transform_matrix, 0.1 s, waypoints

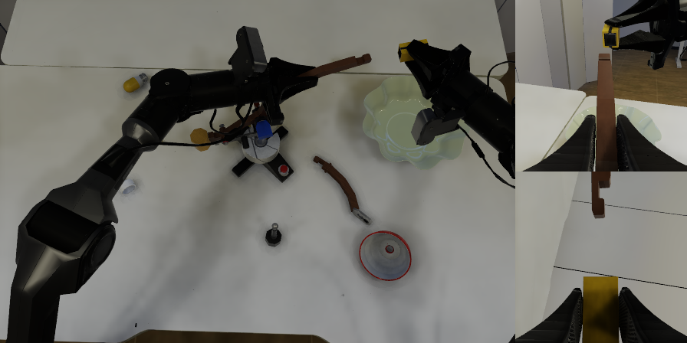R 555 -224 292, 75 65 -13, 2 17 98, 22. L 524 -62 260, 31 -94 -11, -95 -31 -1, 12. Camera 106 -16 863, 38 3 -93, 9 -100 0
right matrix: -0.657 0.019 0.753 0.555 0.744 0.172 0.645 -0.224 -0.118 0.985 -0.127 0.292; gripper: 0.022
left matrix: 0.025 -0.949 0.314 0.524 -0.112 -0.315 -0.943 -0.062 0.993 -0.012 -0.114 0.260; gripper: 0.012

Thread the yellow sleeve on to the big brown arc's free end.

right matrix: -0.712 -0.026 0.702 0.555 0.687 0.179 0.704 -0.209 -0.144 0.983 -0.110 0.291; gripper: 0.000
left matrix: 0.012 -0.952 0.306 0.523 -0.109 -0.305 -0.946 -0.065 0.994 -0.023 -0.108 0.261; gripper: 0.000
